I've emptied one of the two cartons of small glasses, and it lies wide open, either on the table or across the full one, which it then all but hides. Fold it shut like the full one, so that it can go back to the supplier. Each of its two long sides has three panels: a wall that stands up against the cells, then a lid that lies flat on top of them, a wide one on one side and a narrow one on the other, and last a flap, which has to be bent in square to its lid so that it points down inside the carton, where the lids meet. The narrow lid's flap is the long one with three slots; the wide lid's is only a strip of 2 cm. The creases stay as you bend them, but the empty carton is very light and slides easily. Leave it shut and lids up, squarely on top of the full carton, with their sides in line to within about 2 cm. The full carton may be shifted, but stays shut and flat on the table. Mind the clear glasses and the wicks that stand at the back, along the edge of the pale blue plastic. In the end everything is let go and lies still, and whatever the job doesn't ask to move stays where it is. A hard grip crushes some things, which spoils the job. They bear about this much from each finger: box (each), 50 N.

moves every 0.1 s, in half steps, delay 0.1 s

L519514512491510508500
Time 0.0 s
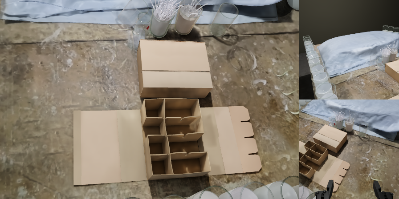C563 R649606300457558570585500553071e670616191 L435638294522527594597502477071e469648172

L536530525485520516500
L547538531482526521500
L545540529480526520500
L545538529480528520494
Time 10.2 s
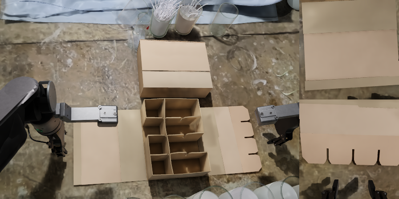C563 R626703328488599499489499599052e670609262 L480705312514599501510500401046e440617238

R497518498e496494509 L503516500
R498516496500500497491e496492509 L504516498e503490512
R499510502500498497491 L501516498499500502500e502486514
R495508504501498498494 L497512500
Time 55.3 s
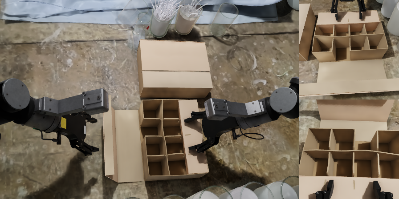C563 R562694320436577493489500599070e660612274 L501692314562578506509500400069e438614235

L513528500
L513528500
L512530501
L512528501
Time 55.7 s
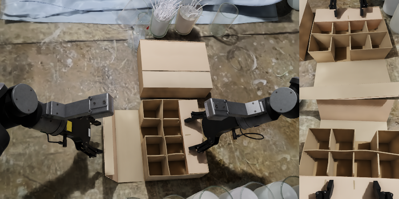C563 R562694320436577493489500599070e660612274 L503698314562578506509500400069e439616237

L514526501
L516524499
L517526500
L516526502
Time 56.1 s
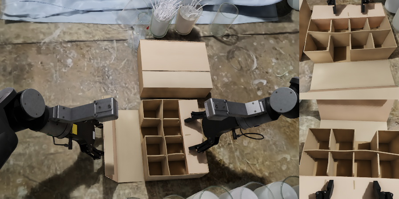C563 R562694320436577493489500599070e660612274 L506703314562578506509500400069e441619239

L516526502
L516526502
L516526499
L520518500
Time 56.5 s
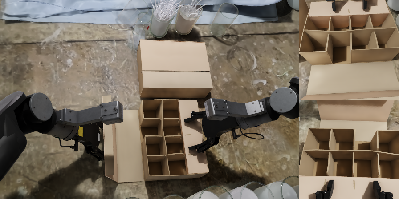C563 R562694320436577493489500599070e660612274 L509708315562578506509500400069e443621241

L524512501
L519498502
L510488500
L509478502
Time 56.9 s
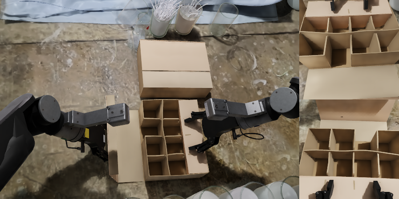C563 R562694320436577493489500599070e660612274 L513709315562578505509500400069e444622242

L509472504
L514468505
L516468505
L514474505
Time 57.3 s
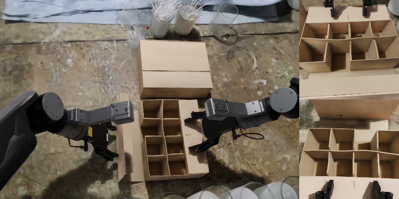C563 R562694320436577493489500599070e660612274 L514705315562578505509499400069e444621242

L512478504
L512480504e500504497
L514480505e501506498
L512484504
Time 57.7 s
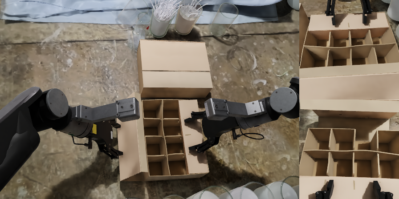C563 R562694320436577493489500599070e660612274 L517702315562578506509500400069e444621242

L513488502
L515488504
L515488504
L514486505
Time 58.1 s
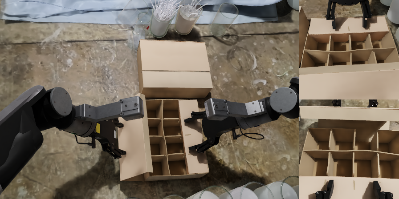C563 R562694320436577493489500599070e660612274 L519700315562578505509499400069e444621242

L512486504
L512488504
L511490506
L508492503
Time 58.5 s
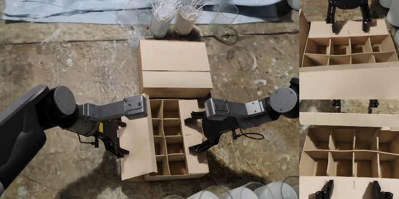C563 R562694320436577493489500599070e660612274 L520699315562578505509499400070e444621242

L508492503
L509492504
L509492504
L510492503
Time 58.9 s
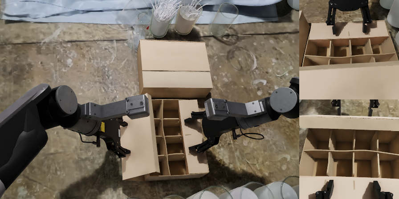C563 R562694320436577493489500599070e660612274 L521698315562578505509499400070e444621243

L510492503
L510492503
L510492503
L510494503
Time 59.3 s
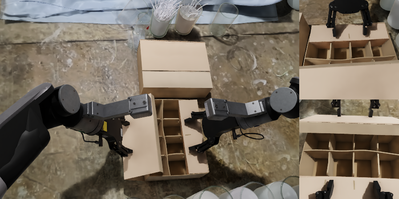C563 R562694320436577493489500599070e660612274 L522698316562578505509499400070e445621243

L510494503
L510494503
L508494503
L506494502
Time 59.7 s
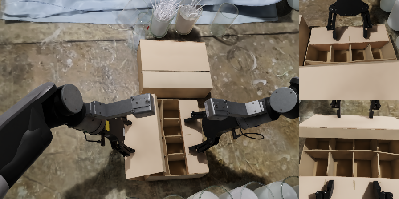C563 R562694320436577493489500599070e660612274 L524697316562578505509500400070e445621243

L503496502
L503496502
L503496502
L503496502
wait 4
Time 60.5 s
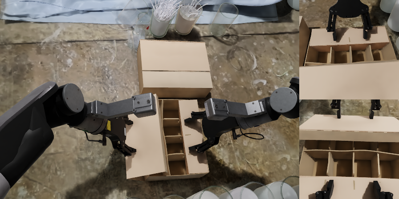C563 R562694320436577493489500599070e660612274 L524697316562578505509500400070e445621244

R490492500 L492494501
R482484501 L484490501500498497500
R473486499 L476496499
R462490497 L472508497
R458490496 L471516495
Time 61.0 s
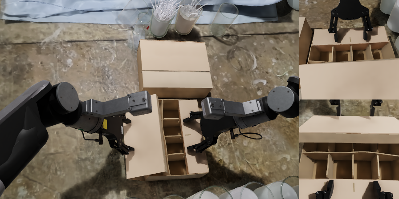C563 R560694319438578493490501600070e659612275 L522695316563577506510500400070e444620242

R458490496 L469518494
R465490496 L472516494
R465490496 L479520494
R462490497 L484526495
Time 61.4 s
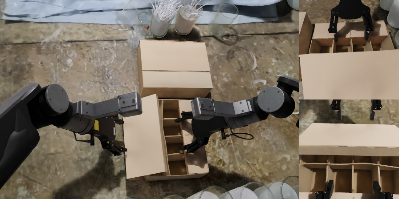C563 R555693319437578494490500600070e656613277 L518697316564577507510500400070e443620241

R461492495 L485532494
R461492495 L488532493
R471492498 L491524496
R474492498 L502522497
